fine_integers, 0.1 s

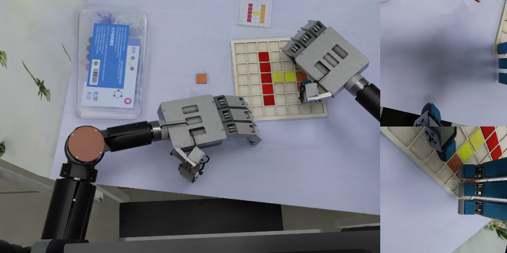R 470 -262 17, 16 -26 -95, -99 -9 -14, 17, tips -99 -69 134, -90 -97 126, -65 -113 123, -39 -129 119. L 270 -5 33, -12 15 -98, 70 -69 -19, 142, tips -105 37 147, -155 202 129, -125 219 128, -94 233 127. Camera 85 36 907, 28 -1 -96, -4 -100 0
46973,-26164,1739,22170,-20585,4514,1706,-9930,-6882,13359,-8983,-9712,12611,-6476,-11348,12266,-3897,-12864,11860,27040,-529,3256,-27300,-11386,788,14165,-10488,3661,14691,-15485,20165,12923,-12511,21876,12794,-9386,23334,12738

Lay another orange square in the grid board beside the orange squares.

46963,-26528,1740,22139,-20567,4534,2089,-10149,-6970,13289,-8944,-9652,12562,-6446,-11298,12225,-3865,-12803,11809,27028,-534,3272,-27312,-11375,794,14187,-10485,3678,14687,-15483,20162,12924,-12517,21885,12789,-9347,23266,12778
